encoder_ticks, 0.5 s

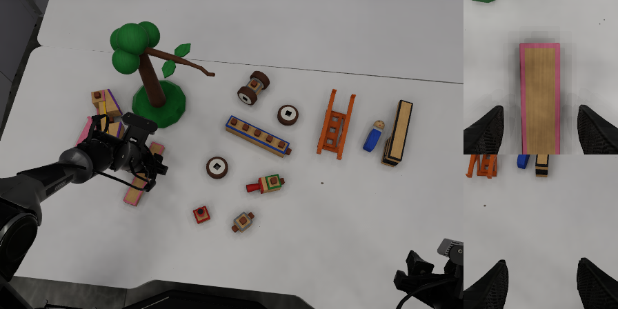R joints -5 43 -43 0 58 -1, 198 -323 262, 60 -5 -80, -9 -100 -1, 49. L joints -15 110 -57 2 25 -2, 365 220 32, 24 -7 -97, -23 -97 1, 55. Camera 108 -23 870, 34 5 -94, 15 -99 0
1987,2536,1564,2048,2709,2042,49,1872,3299,1399,2066,2334,2027,55

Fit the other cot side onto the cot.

1987,2536,1564,2048,2709,2042,49,1869,3328,1401,2071,2304,2023,52
